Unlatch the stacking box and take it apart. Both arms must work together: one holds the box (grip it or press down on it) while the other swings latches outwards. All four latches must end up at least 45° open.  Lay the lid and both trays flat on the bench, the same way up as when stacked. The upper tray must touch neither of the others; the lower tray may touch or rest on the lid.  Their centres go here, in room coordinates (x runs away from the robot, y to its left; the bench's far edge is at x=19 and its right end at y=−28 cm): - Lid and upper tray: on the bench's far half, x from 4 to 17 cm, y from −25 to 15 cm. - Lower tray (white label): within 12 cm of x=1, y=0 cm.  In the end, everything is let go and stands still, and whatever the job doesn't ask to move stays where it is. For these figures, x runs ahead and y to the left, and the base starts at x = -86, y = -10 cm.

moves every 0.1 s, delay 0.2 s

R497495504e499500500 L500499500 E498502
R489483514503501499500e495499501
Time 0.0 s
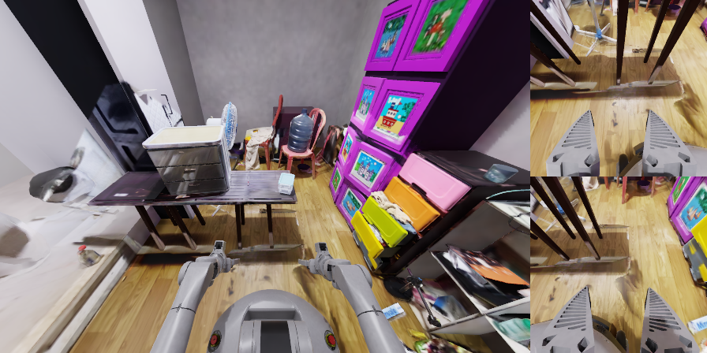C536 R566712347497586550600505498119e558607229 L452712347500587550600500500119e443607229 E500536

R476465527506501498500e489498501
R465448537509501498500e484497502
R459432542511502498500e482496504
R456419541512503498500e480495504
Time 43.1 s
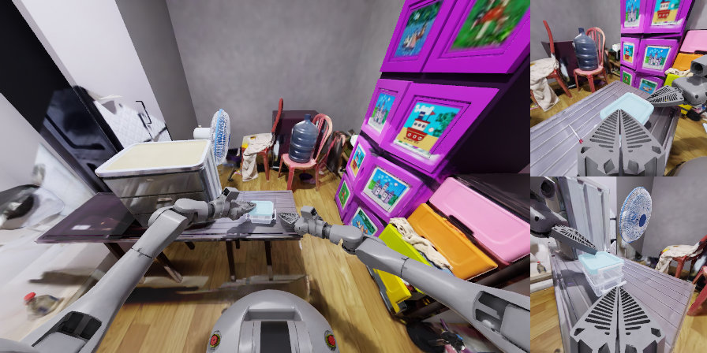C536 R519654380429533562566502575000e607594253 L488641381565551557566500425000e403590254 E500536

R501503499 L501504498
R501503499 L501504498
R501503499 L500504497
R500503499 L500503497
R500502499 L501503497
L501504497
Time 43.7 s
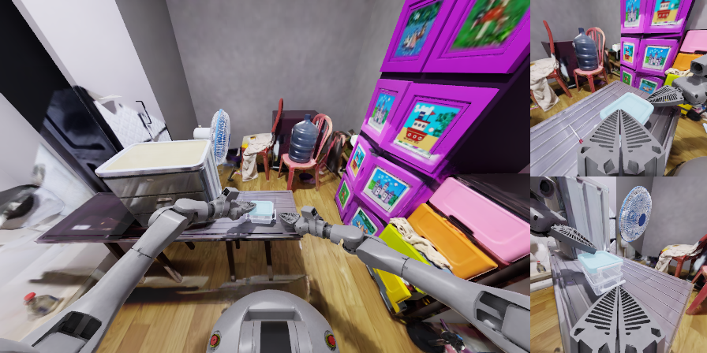C536 R519655380429534562566502575000e607594253 L488641381565551557566500425000e403590254 E500536

L501504497
L501504497
L500504498
L500504498
L501503497
L501503497
R496497501501499501500 L501504497
R491493503502497503500 L500504497
R488489505503497503500 L500504498
R487486507504497503500 L501503498
R488489505503497503500 L501503497
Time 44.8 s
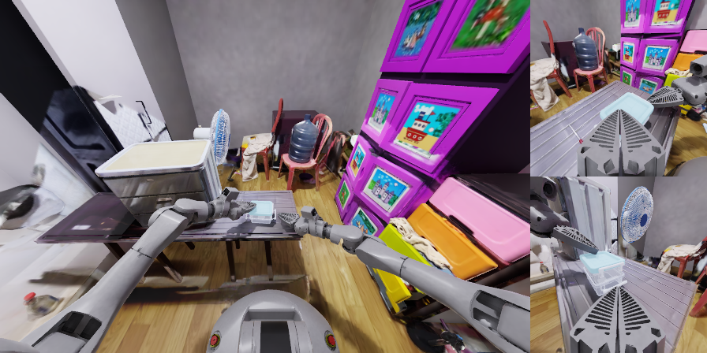C536 R518654380427532560564503577000e606595253 L488641381565551557566500425000e403590254 E500536

R492498503 L500504497
R494505500501499499500 L500504497
R495506499 L501503497
R497506500500499499500 L501503497
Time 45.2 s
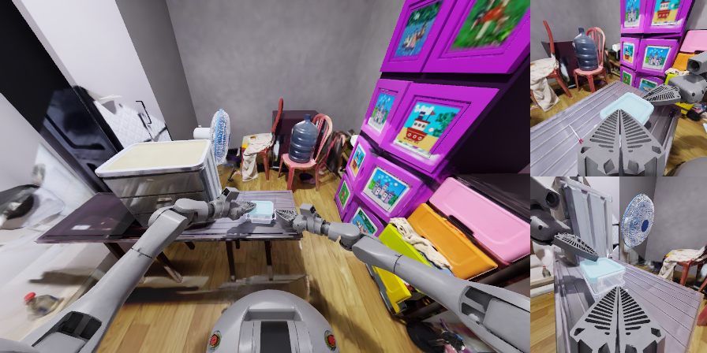C536 R515652381425528559563503578000e603596255 L488641381565551557566500425000e403590254 E500536

R497508499499499498500 L501504497
R496507498 L501504497
R496507498 L501504497
R498507497499499498500 L501504497
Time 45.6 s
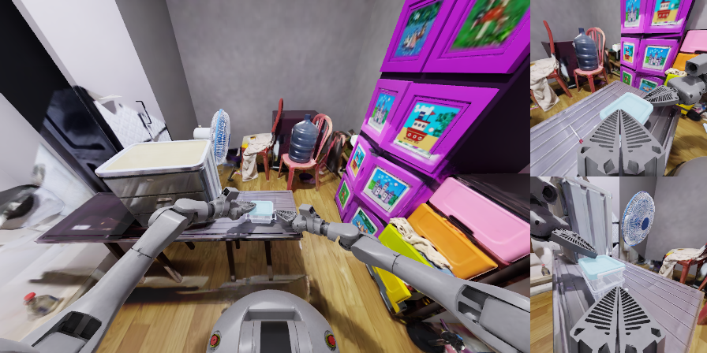C536 R515653382425530559563503578000e603596256 L488641382565551557566500425000e403590254 E500536

R498505497 L501504497
R499504497 L501504497
R500503497499499499500 L501504497
R501501498 L501504497
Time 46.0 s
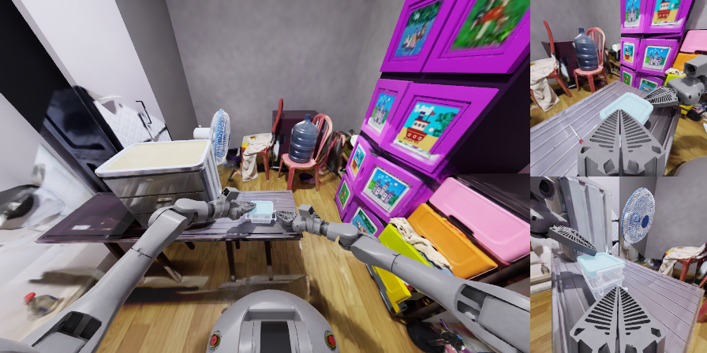C536 R516655382426531559563503578000e603596256 L488641382565551557566500425000e403590254 E500536

R501500499 L501504497
R501500500 L501504497
R501500500 L501504497
R502499500500500499500 L501504497
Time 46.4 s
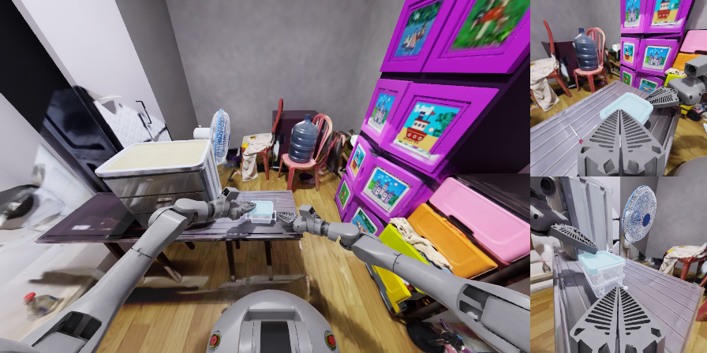C536 R516656381426532558562502578000e603596256 L488641382565551557566500425000e403590254 E500536

R503499500 L501504497
R503499500 L501504497
R503499501 L501504497
R503499501 L501504497
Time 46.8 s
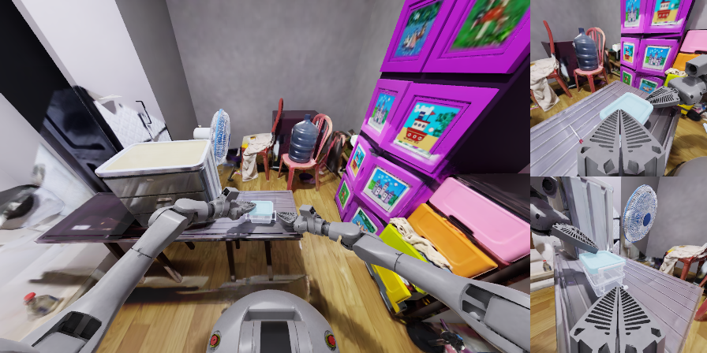C536 R517655381426533558562502579000e604595256 L488641382565551557566500425000e403590254 E500536

R502499501 L501504497
R502499500 L501504497
R503499500499500500500 L501504497
L501504497
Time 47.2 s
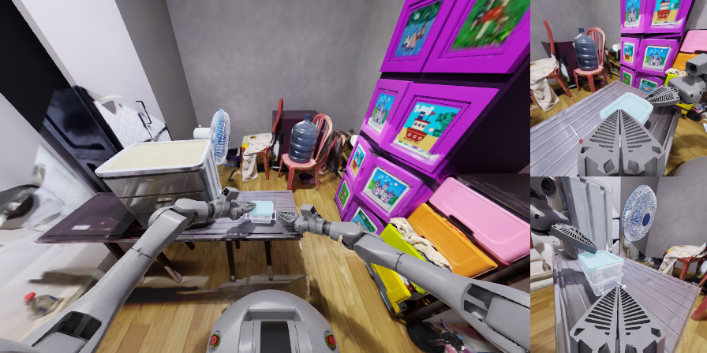C536 R518655381426533558562502578000e605595256 L488641382565551557566500425000e403590254 E500536

L501504497
L501504497
L501504497
L501504497
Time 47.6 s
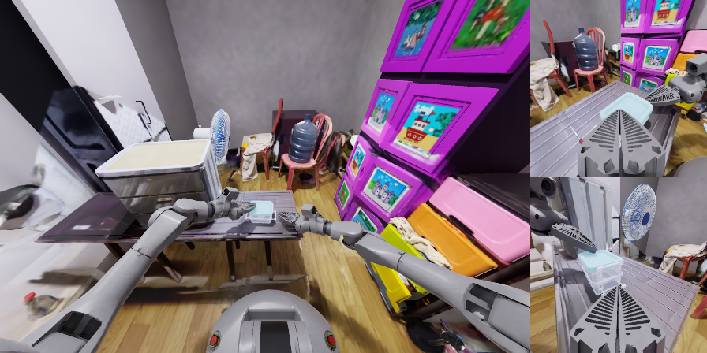C536 R519655381426534558562502578000e606594256 L488641382565551557566500425000e403590254 E500536

L501504497
L501504497
L501504497
L501504497
L501504497
L501504497
L501504497
L501504497
L501504497
R499494501 L501504497
R498489501500499499500 L501504497
R499487502 L501504497
R500485503500499499500 L501504497
R500485503499499499500 L501504497
R500485503 L501504497
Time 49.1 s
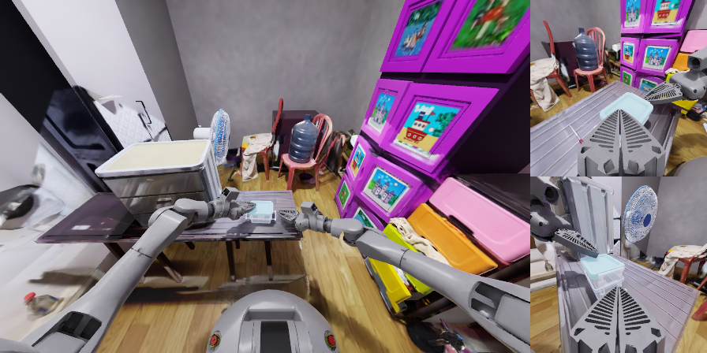C536 R518651381425535557561502579000e607593256 L488641382565551557566500425000e403590254 E500536

R500487503 L501504497
R498488503500500498500 L501504497
R495488503499500497500 L501504497
R494486503 L501504497
